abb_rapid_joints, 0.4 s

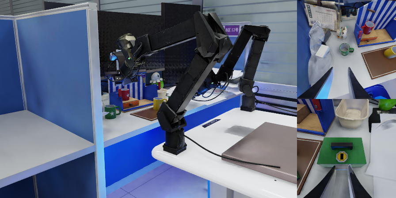R joints 31 76 13 30 20 13, 295 -192 41, 82 11 -56, 13 -99 0, 24. L joints -2 55 41 -25 10 10, 306 264 175, 74 -21 -64, -27 -96 -1, 29. Camera -442 910 365, 65 -71 -25, -74 -68 0
T_ROB_R: MoveAbsJ [31.3,76.3,12.8,30.2,20.1,13.0], vmax, fine, tool0;
T_ROB_R: g_MoveTo 24.0;
T_ROB_L: MoveAbsJ [-1.7,54.7,40.9,-24.5,10.3,10.0], vmax, fine, tool0;
T_ROB_L: g_MoveTo 29.0;

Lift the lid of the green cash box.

T_ROB_R: MoveAbsJ [28.6,70.1,26.5,0.5,15.3,14.0], vmax, fine, tool0;
T_ROB_R: g_MoveTo 22.5;
T_ROB_L: g_MoveTo 30.2;
